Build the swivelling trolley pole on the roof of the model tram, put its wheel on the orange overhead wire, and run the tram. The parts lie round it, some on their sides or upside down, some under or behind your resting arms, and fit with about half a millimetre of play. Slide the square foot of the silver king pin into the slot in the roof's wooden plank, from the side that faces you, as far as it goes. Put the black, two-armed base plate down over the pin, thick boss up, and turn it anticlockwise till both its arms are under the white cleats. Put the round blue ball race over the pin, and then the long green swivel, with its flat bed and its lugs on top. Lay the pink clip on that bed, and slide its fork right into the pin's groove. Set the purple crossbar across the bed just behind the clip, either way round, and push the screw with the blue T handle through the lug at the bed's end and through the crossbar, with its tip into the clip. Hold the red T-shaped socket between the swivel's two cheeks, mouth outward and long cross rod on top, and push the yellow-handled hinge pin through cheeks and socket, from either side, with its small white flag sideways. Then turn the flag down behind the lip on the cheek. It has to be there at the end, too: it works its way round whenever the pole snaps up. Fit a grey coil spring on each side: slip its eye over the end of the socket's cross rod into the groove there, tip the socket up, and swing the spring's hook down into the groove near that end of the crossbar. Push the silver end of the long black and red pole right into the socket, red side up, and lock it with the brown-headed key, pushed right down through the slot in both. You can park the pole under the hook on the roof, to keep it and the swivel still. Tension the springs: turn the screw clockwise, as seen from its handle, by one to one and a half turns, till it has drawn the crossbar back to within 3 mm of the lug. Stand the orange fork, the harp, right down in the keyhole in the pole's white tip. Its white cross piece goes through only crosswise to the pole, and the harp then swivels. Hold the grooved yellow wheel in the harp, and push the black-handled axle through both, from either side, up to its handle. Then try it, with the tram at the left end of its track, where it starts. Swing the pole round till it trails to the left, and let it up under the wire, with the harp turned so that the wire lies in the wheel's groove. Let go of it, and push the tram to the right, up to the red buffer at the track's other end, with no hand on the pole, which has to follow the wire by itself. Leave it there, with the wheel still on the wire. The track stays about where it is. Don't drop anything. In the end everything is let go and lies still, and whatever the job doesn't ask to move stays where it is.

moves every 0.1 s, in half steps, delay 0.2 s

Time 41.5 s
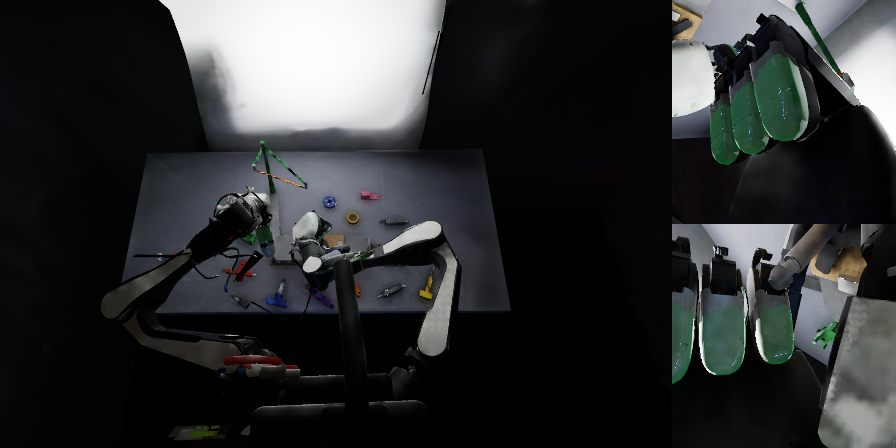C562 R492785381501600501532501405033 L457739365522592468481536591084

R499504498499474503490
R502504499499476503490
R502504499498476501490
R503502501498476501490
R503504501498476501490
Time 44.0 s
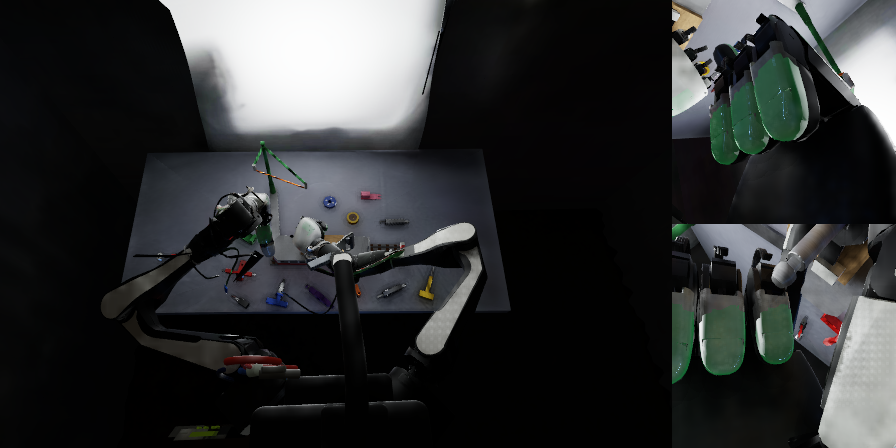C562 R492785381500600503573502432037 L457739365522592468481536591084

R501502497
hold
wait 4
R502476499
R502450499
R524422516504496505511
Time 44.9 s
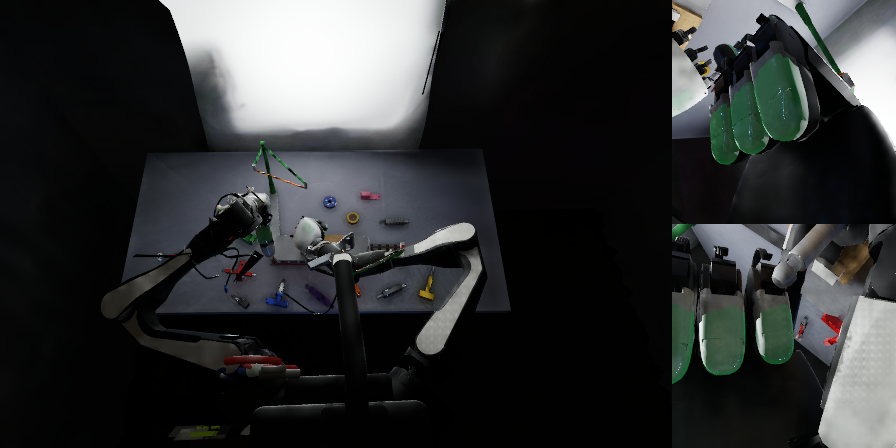C562 R492785381500600502573501431037 L457739365522592468481536591084

R548404532510490509510
R594420562511488506517
R626442585511486504515
R606480611510486502519
R575510629508486499515
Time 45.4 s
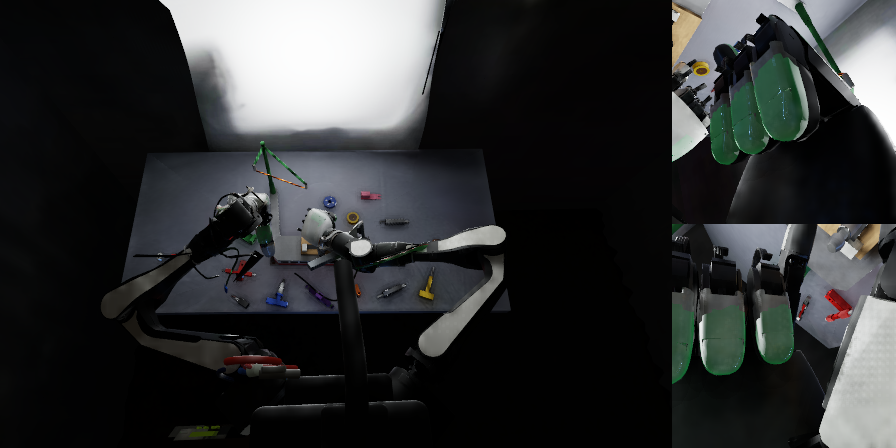C562 R500772384496600501580503440047 L457739365522592468481536591084

R517540630505484496513
R465560617501482497509
R430572606499480498507
R414576600501480497505
R422564581501484497505
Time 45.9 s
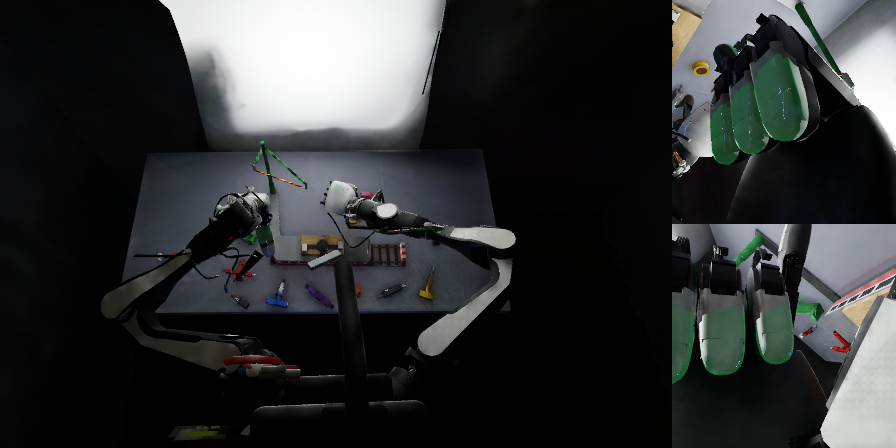C562 R512780412498600501585503447061 L457739365522592468481536591084

R429552563497488499500
R447530544501488497500
R461518530506488498500
R474504515504492498500
R485498506
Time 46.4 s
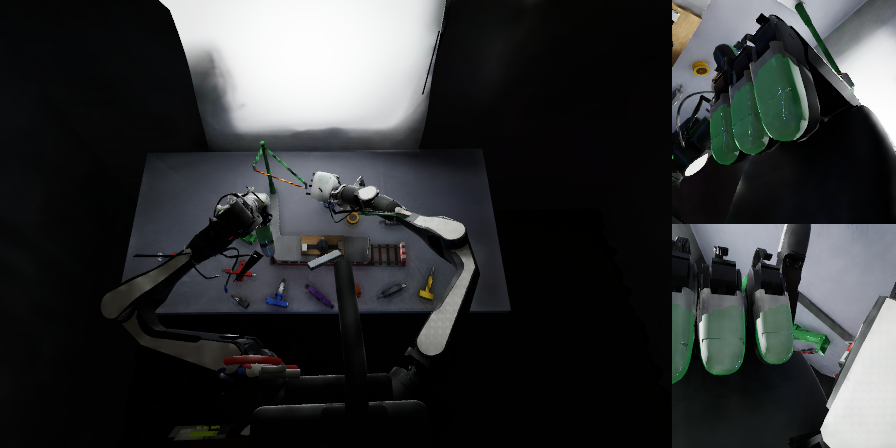C562 R500793428500600500589500455062 L457739365522592468481536591084

R490492507
R493490505
R493490505
R494490507
R495494504
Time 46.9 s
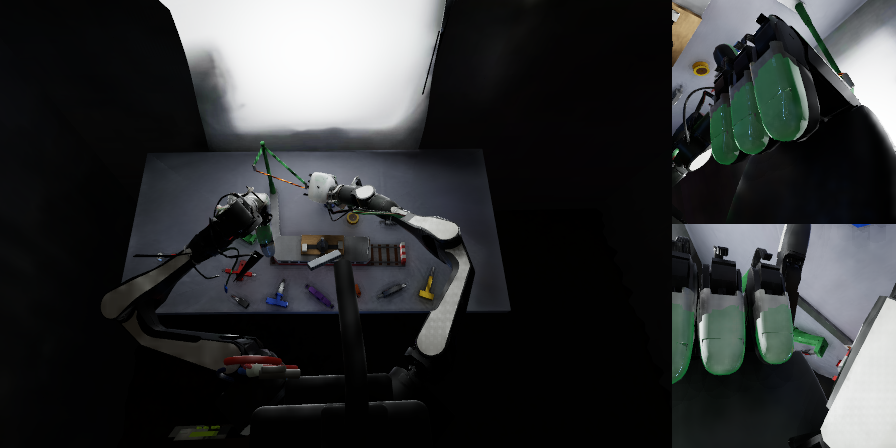C562 R499795429500600499590500456062 L457739365522592468481536591084

R496496502
R498496501
hold
hold
hold
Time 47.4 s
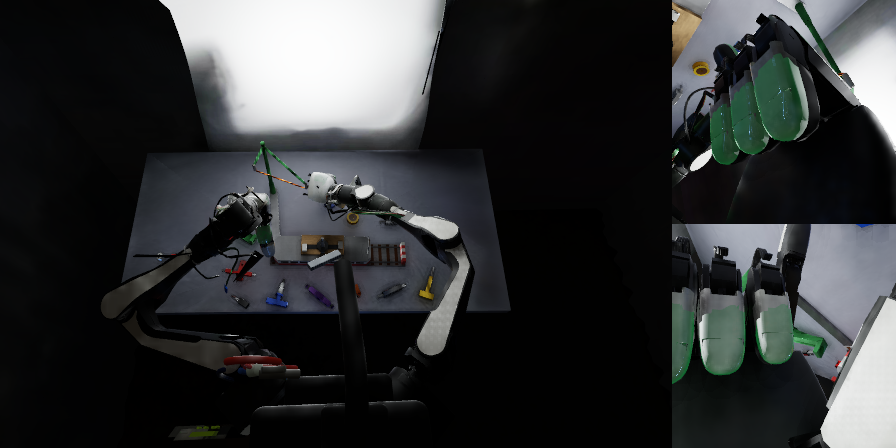C562 R498794429501600500590500457062 L457739365522592468481536591084

hold
R500506500500498500492
R498512501500496500492
R496516500498496501495
R496518500498496501500
R493520499498494501500
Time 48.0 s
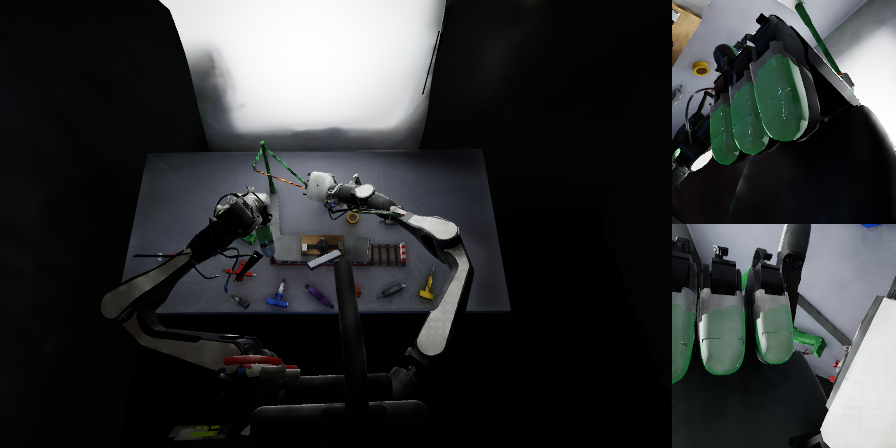C562 R498794430500600502591500458060 L457739365522592468481536591084

R495516498
R495514498
R497514497
R498516496
R498518496
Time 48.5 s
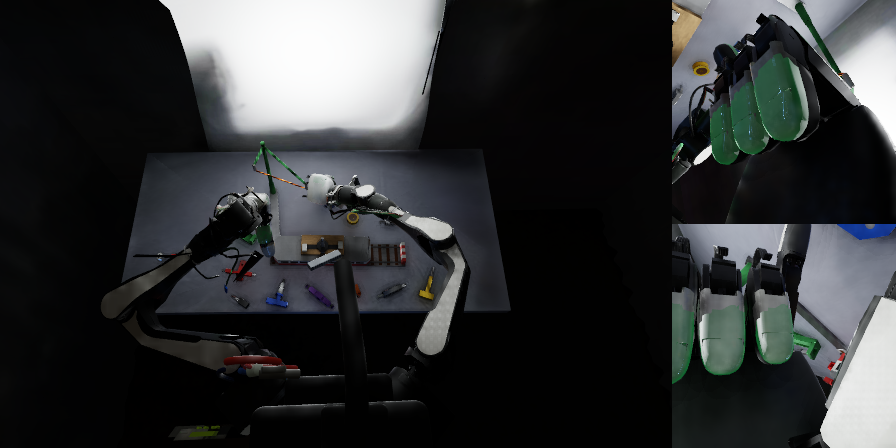C562 R497797430500600501592500461059 L457739365522592468481536591084

R498518496
R497516497
R497512497
R497508497
R500500500
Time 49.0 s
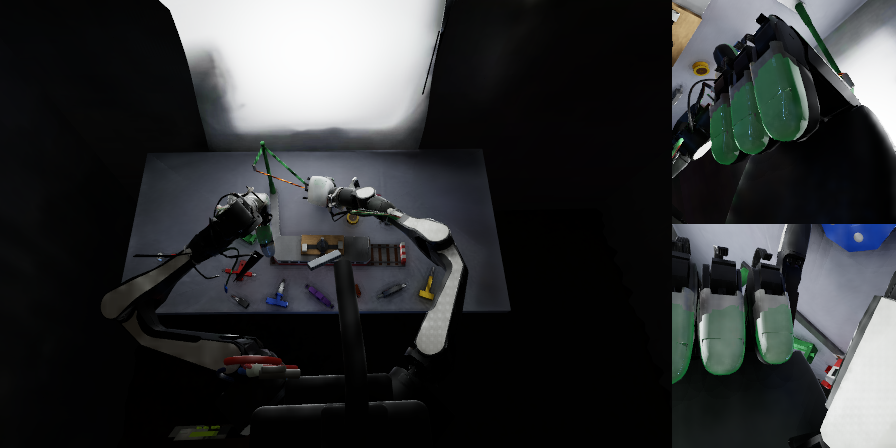C562 R497800430500600501592500461059 L457739365522592468481536591084

hold
hold
hold
hold
R500502500500500500488
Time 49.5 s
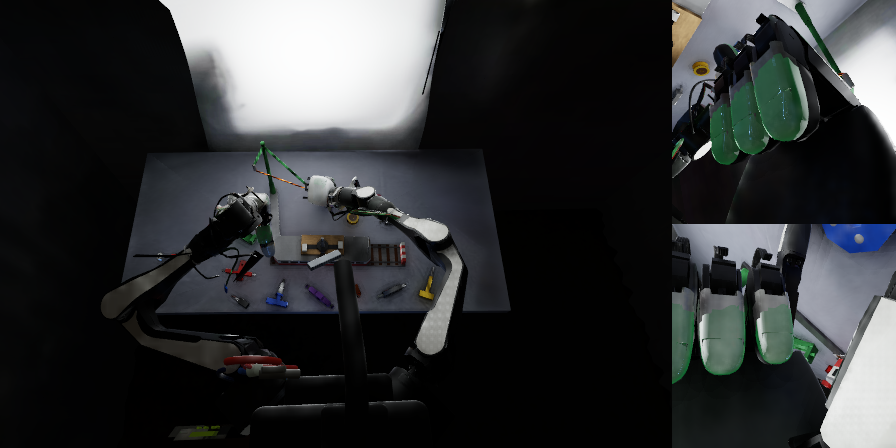C562 R497800430500600501592500461059 L457739365522592468481536591084

R500500500500500500488
R498500501500500500491
hold
hold
hold
hold
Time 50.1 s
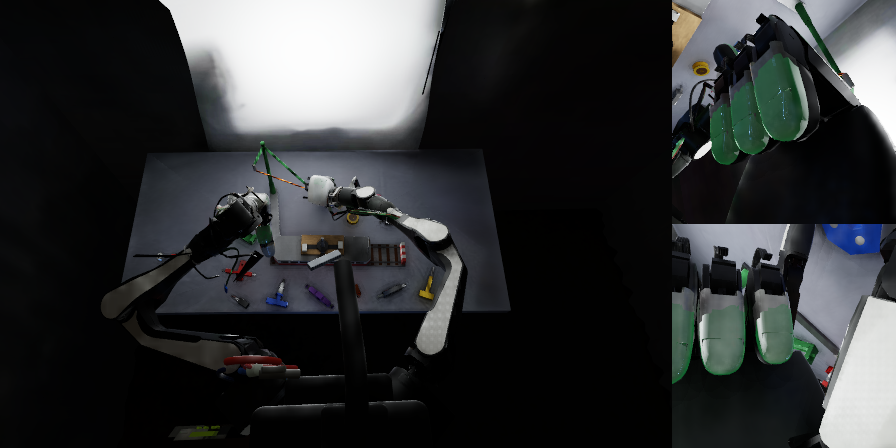C562 R497800430500600501592500461048 L457739365522592468481536591084

R500500500501500502460
R500500500501500502460
R501500497500502500463
R502500499500500500463
R502500499500500500463
R503484501
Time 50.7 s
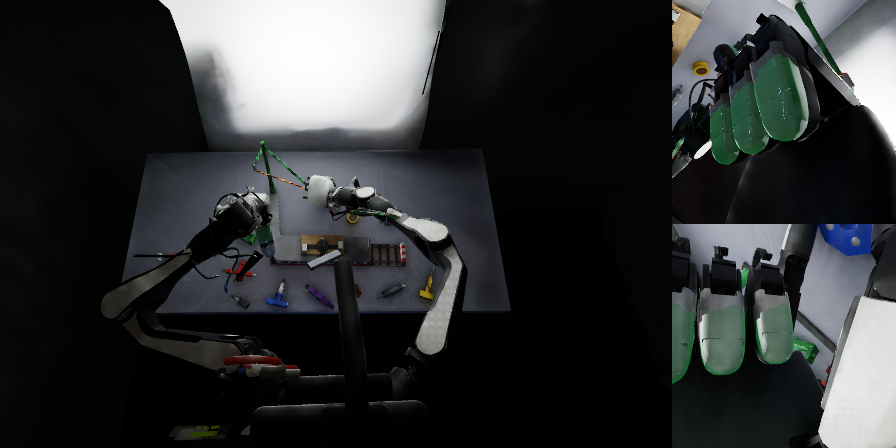C562 R497800430500600501592501461041 L457739365522592468481536591084

R503466503
R502456506
R505450511
R508466509
R509484507
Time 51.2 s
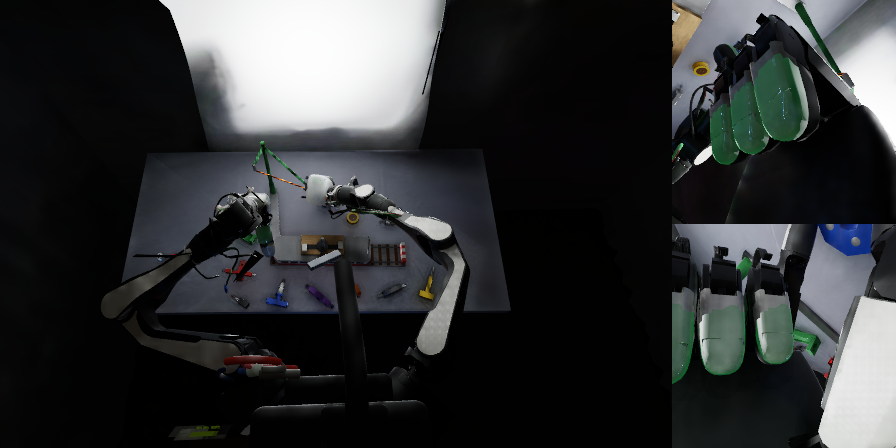C562 R496796429499600499592500462041 L457739365522592468481536591084

R506494504
R503498503
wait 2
R513486484502498499490
R522472465502492499490
R542450434500484500490
